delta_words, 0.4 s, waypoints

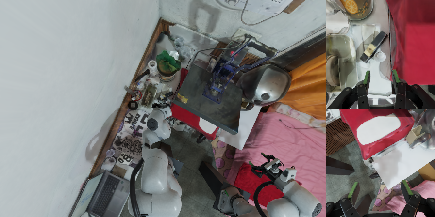R 576 998 -270, -31 83 46, 82 -1 57, 91. L 2 1190 65, 18 92 36, 91 -2 -40, 52. Camera 1319, 0 100 4, 100 0 0

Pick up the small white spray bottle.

R left 13 up 1 away 15 tipaway 1 ccw 4 tipleft 1 L right 1 down 12 away 18 tipleft 1 close 1
